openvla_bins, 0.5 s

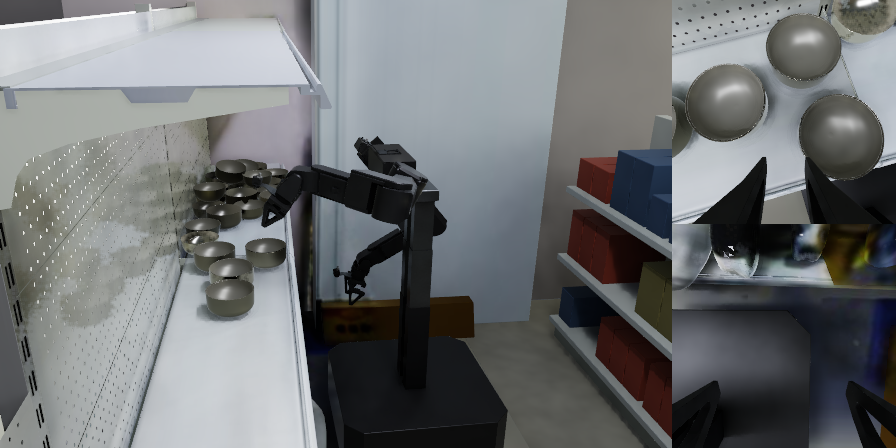R 55 300 2555, -34 90 28, -13 -35 93, 99. L -205 -7 1826, -57 74 36, 16 -33 93, 29. Base. Camera 795, 0 -94 -34

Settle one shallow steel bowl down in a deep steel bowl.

128 128 128 128 128 128 253 128 124 126 128 127 131 76 128 128 128
